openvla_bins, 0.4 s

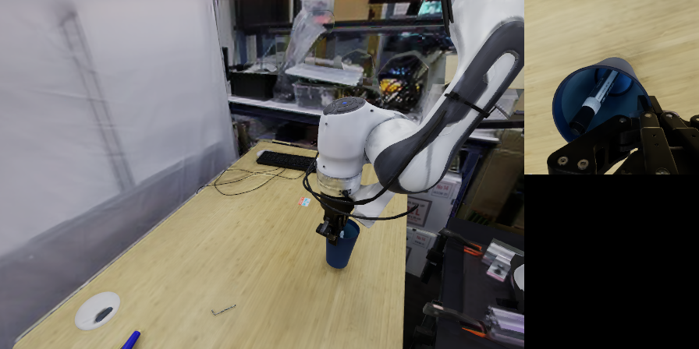R 179 162 647, 10 83 55, -68 47 -57, 3. Camera 599, -2 -86 -51

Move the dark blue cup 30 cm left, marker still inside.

128 136 132 128 128 128 0
